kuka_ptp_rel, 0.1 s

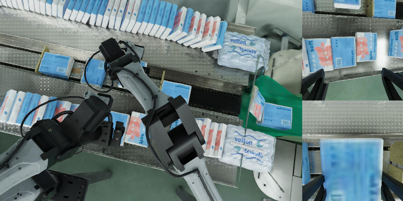R joints 45 152 121 -44 13 43, 417 115 87, 33 0 -94, 1 -100 0, 80. L joints -31 63 31 -35 0 -32, 198 130 202, 32 -19 -93, -1 -98 20, 98. Camera 119 -24 901, 26 6 -96, 23 -97 0

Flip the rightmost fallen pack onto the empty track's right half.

R: PTP_REL {A1 -0.01, A2 0.04, A3 0.08, A4 -0.08, A5 -0.11, A6 0.08}
R: GRIP(69.5)
L: PTP_REL {A1 -0.06, A2 -0.04, A3 0.01, A4 -0.03, A5 -0.14, A6 -0.11}
L: GRIP(98.0)
